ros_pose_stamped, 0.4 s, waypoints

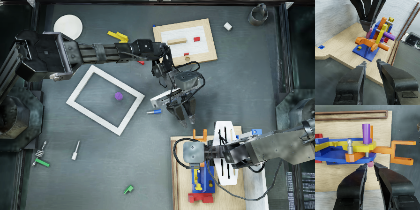R -104 -142 111, -1 25 -97, 100 3 0, 9. L -15 -85 96, -87 -41 -27, -47 84 27, 16. Camera -122 3 857, 20 0 -98, 1 -100 0
right_pose: {position: {x: -0.1042, y: -0.1416, z: 0.1108}, orientation: {x: -0.692, y: -0.711, z: -0.089, w: 0.091}}
right_gripper: {position: 0.0089}
left_pose: {position: {x: -0.0149, y: -0.0851, z: 0.0961}, orientation: {x: 0.281, y: -0.744, z: 0.045, w: 0.604}}
left_gripper: {position: 0.0163}

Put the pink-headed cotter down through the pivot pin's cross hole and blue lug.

right_pose: {position: {x: -0.1043, y: -0.1419, z: 0.1133}, orientation: {x: -0.692, y: -0.710, z: -0.089, w: 0.091}}
right_gripper: {position: 0.0223}
left_pose: {position: {x: -0.0149, y: -0.0850, z: 0.0961}, orientation: {x: 0.282, y: -0.744, z: 0.044, w: 0.604}}
left_gripper: {position: 0.0148}
